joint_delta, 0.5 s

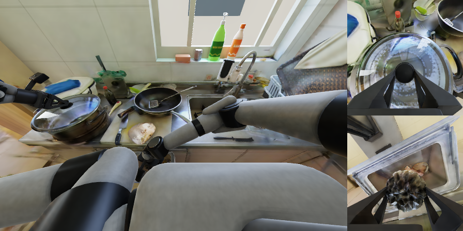R joints -55 -9 -104 -94 -20 40 -62, 251 180 -70, -2 1 -100, 43 90 0, 74. L joints 30 91 60 -80 41 38 -73, 450 621 199, 61 -23 -76, -35 -94 0, 42. Torso joints 556. Base. Camera 64 62 501, 70 0 -72, 0 -100 0

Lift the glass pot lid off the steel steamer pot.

R501500500496499500503516 L500500500500500500500494 B500500500
